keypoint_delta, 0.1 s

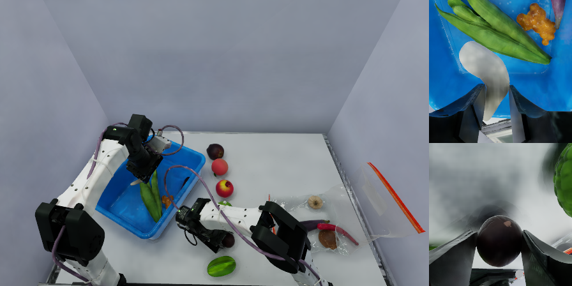R 29 838 276, 25 95 20, 56 -31 77, 49. L -260 668 432, 3 96 26, 83 12 -55, 30. Camera 864, -1 75 66, 100 1 0

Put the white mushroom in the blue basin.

R492503506512486548465511483 L464505494479494521532501490
